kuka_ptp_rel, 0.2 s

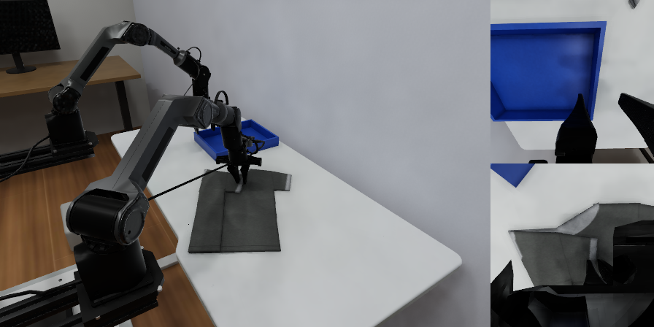R joints 44 160 -127 -6 58 0, 431 35 30, 13 2 -99, 71 -70 8, 17. L joints 4 137 -94 2 51 93, 443 328 90, 0 0 -100, -100 2 0, 60. Camera -19 -734 602, 45 74 -50, 85 -52 0

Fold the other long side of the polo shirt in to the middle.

R: PTP_REL {A1 -0.18, A2 -1.17, A3 0.41, A4 0.00, A5 1.14, A6 -1.21}
R: GRIP(36.5)
L: PTP_REL {A1 -0.08, A2 0.69, A3 0.76, A4 0.04, A5 -1.61, A6 -0.14}
L: GRIP(60.4)
